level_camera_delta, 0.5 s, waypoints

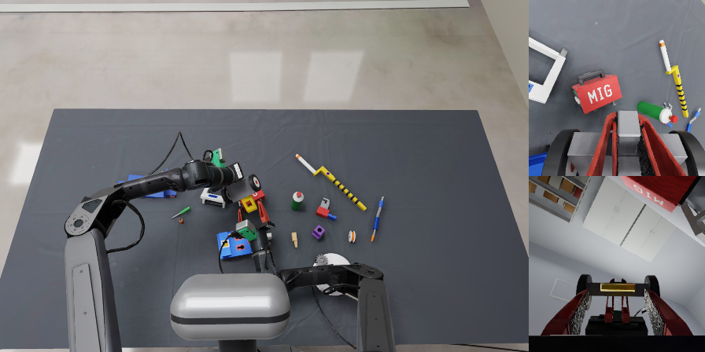R -23 1043 407, -24 -4 97, -84 51 -19, 64. L -67 1006 491, 40 83 39, 84 -50 21, 14. Camera 1208, 2 89 45, 100 -2 0

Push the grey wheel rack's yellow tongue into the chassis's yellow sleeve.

R496500515499500501499 L500500500500500500486
